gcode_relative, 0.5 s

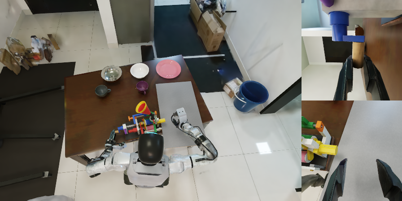R 332 -166 160, 72 30 -62, 38 -93 -1, 50. L 239 260 80, 99 -11 -1, -1 1 -100, 16. Camera -181 -16 1235, 51 3 -86, 7 -100 0

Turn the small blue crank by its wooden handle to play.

T1 G91 G1 X0.0 Y0.0 Z0.0 A0.0 B0.0 C0.0 S50.3
T2 G91 G1 X-1.7 Y0.1 Z1.6 A0.3 B-0.1 C0.0 S3.8
